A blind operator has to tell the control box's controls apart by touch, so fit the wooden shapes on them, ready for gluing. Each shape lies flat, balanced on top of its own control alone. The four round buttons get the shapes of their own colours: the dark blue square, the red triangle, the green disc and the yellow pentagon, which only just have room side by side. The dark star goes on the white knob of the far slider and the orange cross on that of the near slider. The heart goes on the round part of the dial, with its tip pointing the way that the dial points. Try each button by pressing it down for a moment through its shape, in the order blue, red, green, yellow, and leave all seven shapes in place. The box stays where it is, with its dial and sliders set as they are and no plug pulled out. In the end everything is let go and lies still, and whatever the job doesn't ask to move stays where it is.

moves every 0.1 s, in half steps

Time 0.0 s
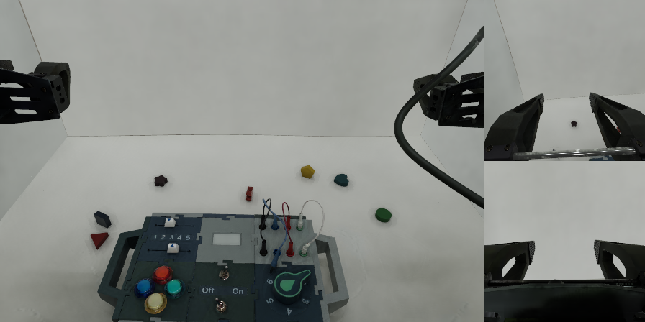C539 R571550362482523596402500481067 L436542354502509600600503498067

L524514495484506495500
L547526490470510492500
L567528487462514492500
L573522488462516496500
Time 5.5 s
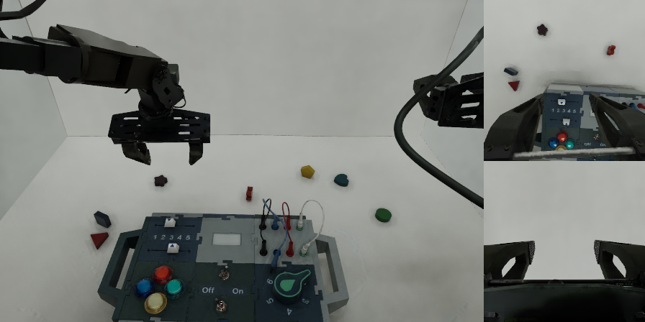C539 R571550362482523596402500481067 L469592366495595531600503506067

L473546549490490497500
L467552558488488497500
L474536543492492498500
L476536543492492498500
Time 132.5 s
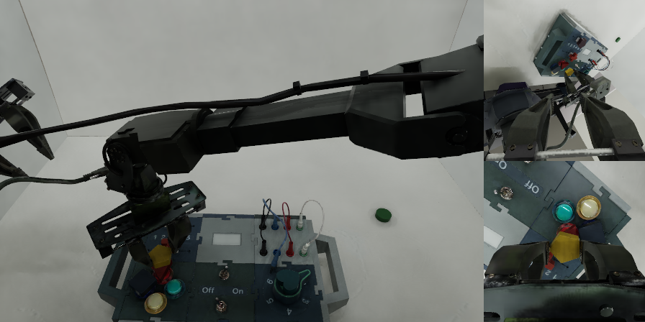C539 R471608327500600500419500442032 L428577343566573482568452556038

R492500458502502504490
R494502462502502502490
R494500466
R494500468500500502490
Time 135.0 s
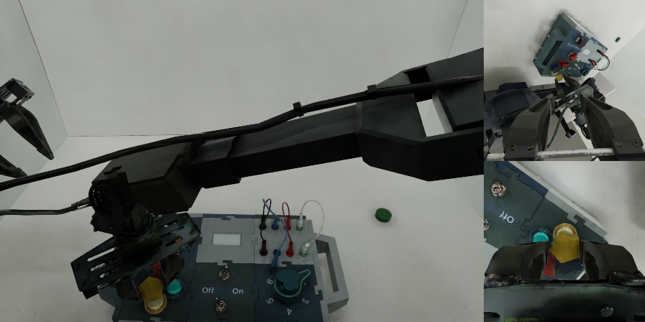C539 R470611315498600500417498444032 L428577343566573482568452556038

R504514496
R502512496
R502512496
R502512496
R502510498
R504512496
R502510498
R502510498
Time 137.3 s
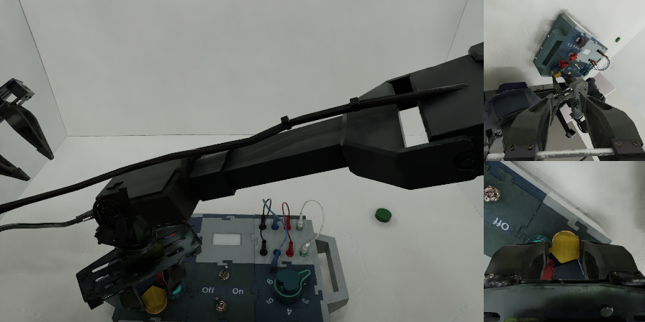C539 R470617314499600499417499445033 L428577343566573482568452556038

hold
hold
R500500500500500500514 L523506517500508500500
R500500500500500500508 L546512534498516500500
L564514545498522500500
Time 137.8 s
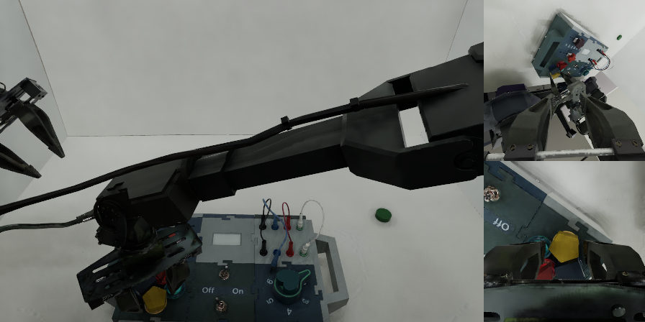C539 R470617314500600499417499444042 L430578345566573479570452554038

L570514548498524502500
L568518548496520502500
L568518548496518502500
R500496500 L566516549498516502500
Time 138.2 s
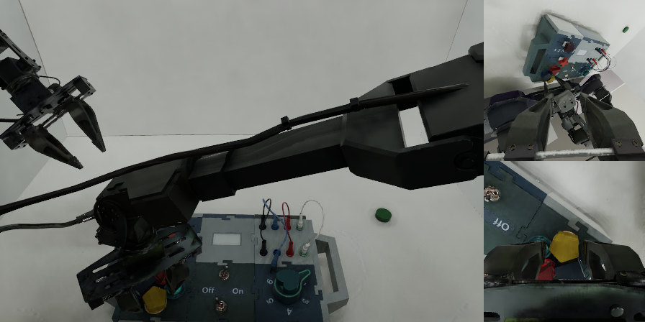C539 R470617314500600499417499444041 L443581354561572468577454544038

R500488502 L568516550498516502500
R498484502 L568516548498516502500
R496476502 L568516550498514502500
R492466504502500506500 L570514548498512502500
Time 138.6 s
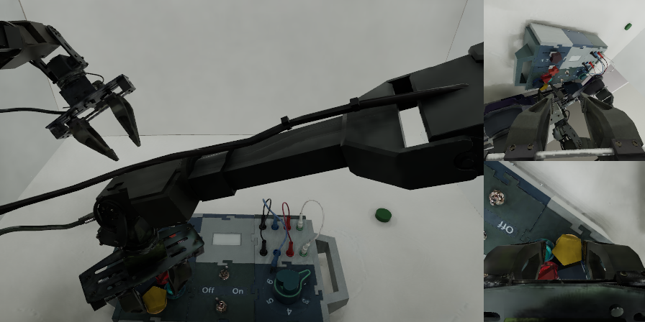C539 R472617314502600499417501444041 L454584363557572462581456538038

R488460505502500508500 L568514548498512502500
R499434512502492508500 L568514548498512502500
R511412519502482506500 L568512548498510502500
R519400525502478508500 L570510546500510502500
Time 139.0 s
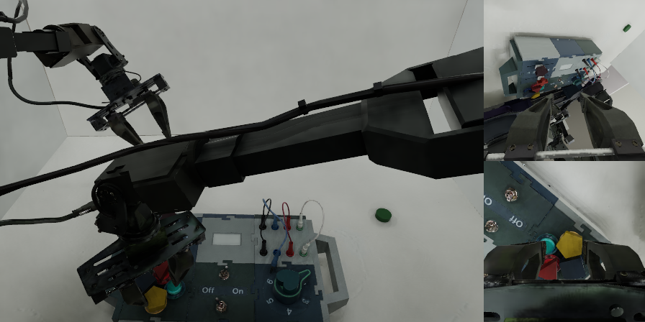C539 R473611314502600499421501439041 L464588371554572458584457534038

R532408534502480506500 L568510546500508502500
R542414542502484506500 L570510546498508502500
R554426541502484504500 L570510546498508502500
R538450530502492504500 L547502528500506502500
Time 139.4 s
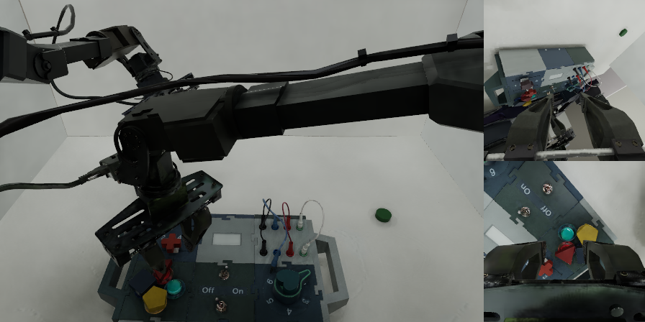C539 R480597320500600499431500428041 L476591380551572453586459531038

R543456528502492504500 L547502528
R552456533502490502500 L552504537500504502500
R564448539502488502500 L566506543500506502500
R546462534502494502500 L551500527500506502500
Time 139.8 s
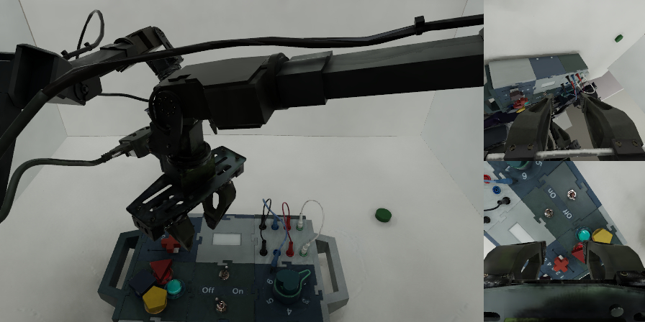C539 R488591324500600500436500423041 L485594387549572452587460529038

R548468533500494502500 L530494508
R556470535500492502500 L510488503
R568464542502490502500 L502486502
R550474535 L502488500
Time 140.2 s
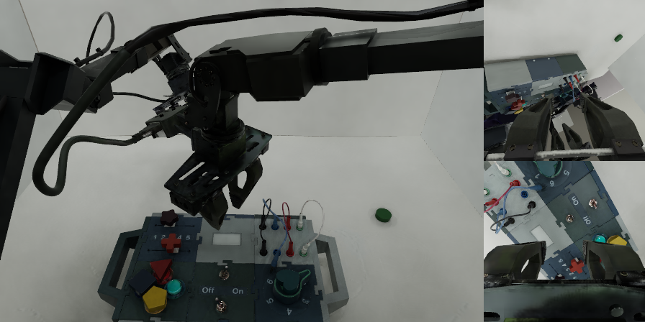C539 R498586330500600500442500419041 L487594387549572451587461528038

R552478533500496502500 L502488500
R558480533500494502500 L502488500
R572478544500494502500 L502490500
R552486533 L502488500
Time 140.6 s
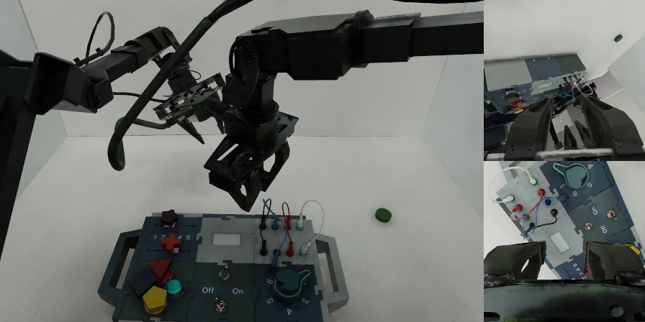C539 R508584336500600500446500416041 L487594388549572451587461529038

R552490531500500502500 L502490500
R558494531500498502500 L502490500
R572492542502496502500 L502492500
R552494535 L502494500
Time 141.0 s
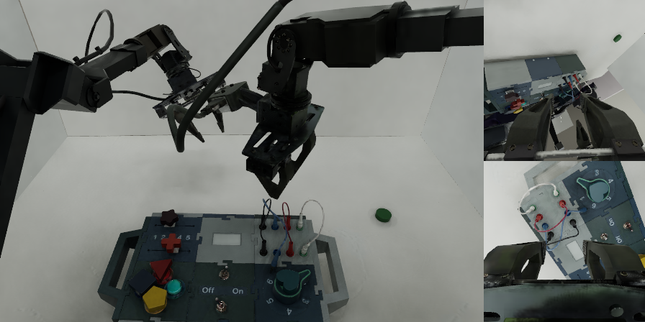C539 R518583342500600500448500414041 L487593388549573451587461528038

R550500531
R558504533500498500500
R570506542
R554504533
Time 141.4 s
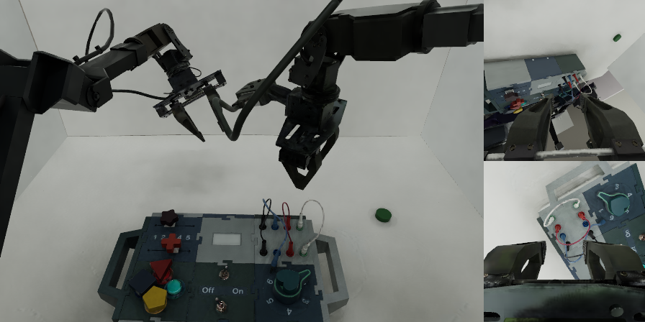C539 R527584347500600499450500413041 L487593388549573452587460528038

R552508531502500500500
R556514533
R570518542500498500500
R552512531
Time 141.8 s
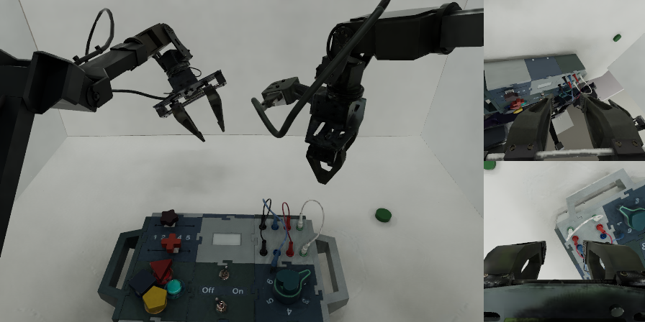C539 R537587353501600500452500412041 L487593388549573452587460528038

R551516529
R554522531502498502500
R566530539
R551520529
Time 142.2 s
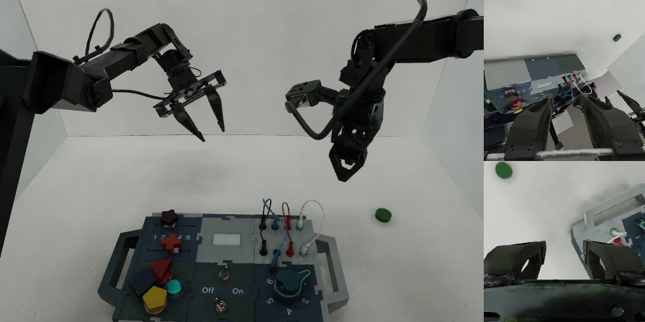C539 R546590358500600501454501411041 L487593388549573452587460528038

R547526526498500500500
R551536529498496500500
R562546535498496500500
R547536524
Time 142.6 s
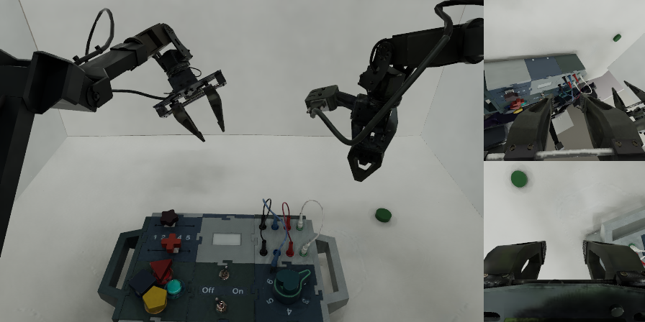C539 R554594363500600501457501410041 L487593388549573452587460528038

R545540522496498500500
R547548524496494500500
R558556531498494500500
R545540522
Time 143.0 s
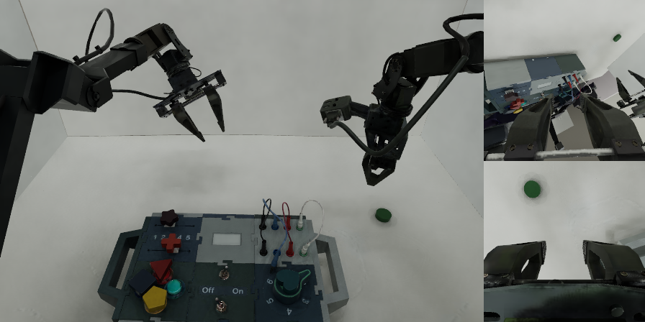C539 R563602368500600501461501408041 L487593388549573452587460528038

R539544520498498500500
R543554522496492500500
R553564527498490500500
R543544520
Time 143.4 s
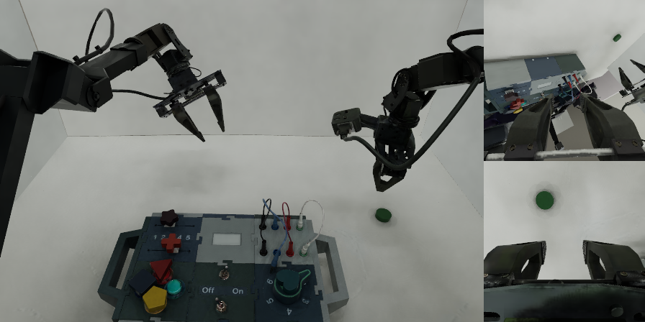C539 R570609372500600501467501406041 L487593388549573452587460528038

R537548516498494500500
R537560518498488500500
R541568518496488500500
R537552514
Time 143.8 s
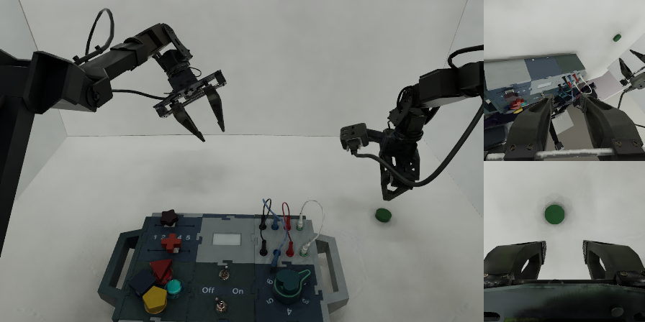C539 R576619375500600500475500403041 L487593388549573452587460528038

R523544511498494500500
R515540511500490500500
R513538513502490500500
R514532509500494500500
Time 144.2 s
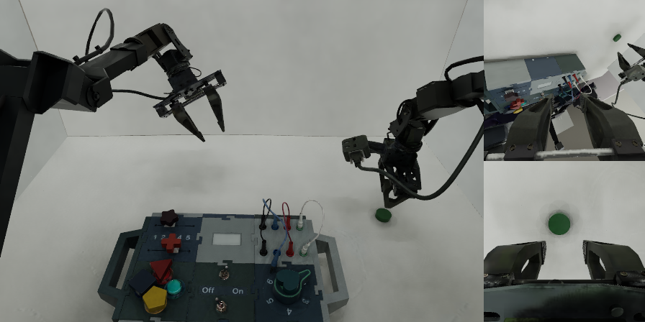C539 R578625376501600500481500402041 L487593388549573452587460528038

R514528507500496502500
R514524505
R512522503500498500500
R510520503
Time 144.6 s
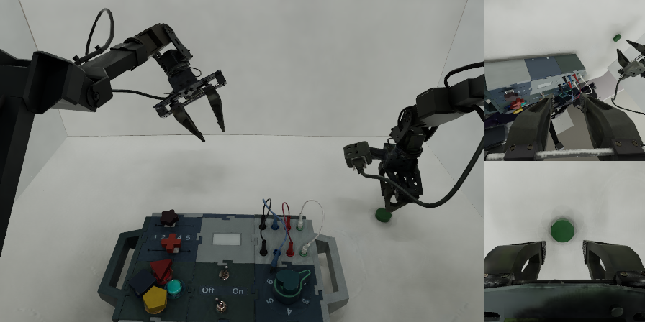C539 R579629377500600500484500401041 L487593388549573452587460528038

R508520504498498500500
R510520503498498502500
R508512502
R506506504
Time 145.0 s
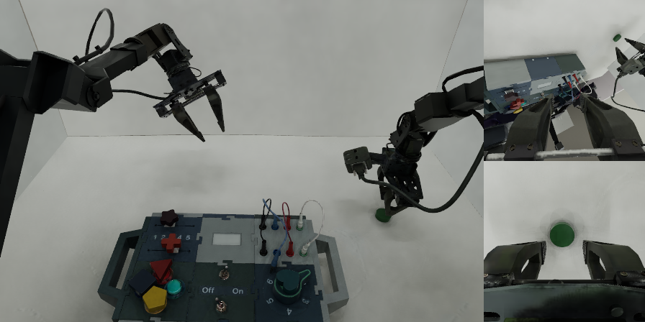C539 R580631377500600500487500401041 L487593388549573452587460528038

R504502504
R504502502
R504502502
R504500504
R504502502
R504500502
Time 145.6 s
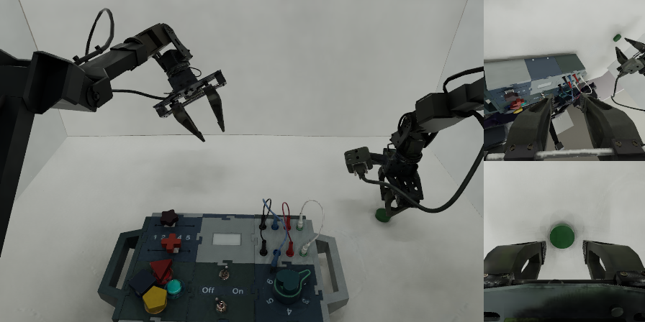C539 R580632377500600499486499401041 L487593388549573452587460528038

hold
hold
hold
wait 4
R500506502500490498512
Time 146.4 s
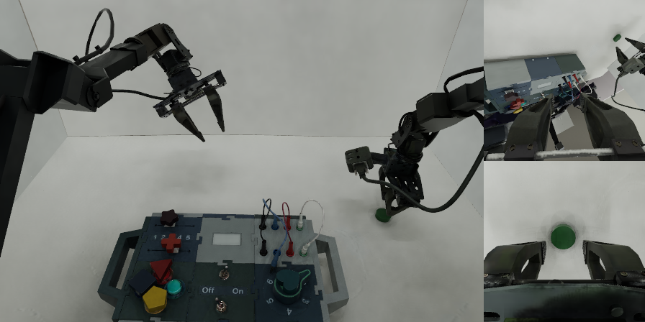C539 R581632377500600500486499401041 L487593388549573452587460528038

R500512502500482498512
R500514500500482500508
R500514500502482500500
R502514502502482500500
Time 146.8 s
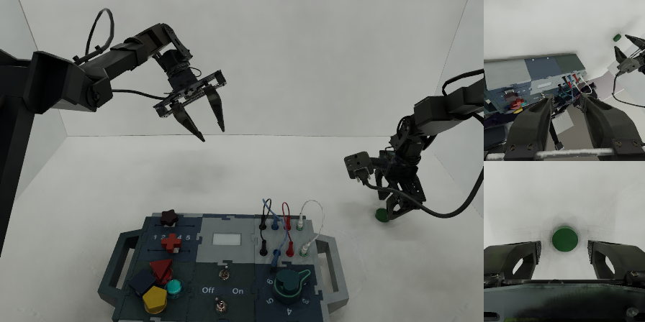C539 R581634378500600500498500400052 L487593388549573452587460528038

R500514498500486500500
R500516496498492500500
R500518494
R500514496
